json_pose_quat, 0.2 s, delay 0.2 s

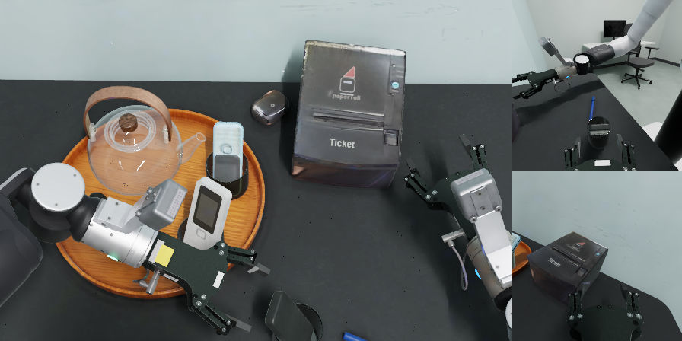R 601 -216 120, 95 29 -10, 31 -90 32, 70. L 393 37 100, -25 -88 -39, -96 28 -1, 70. Camera 96 16 848, 54 2 -84, 4 -100 0
{"right": {"position": [0.601, -0.216, 0.120], "rotation": [0.010, 0.705, 0.228, 0.671], "gripper": 0.070}, "left": {"position": [0.393, 0.037, 0.100], "rotation": [0.439, 0.498, -0.670, 0.334], "gripper": 0.070}}

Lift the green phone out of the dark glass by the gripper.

{"left": {"position": [0.381, 0.001, 0.086], "rotation": [0.442, 0.494, -0.671, 0.331]}}
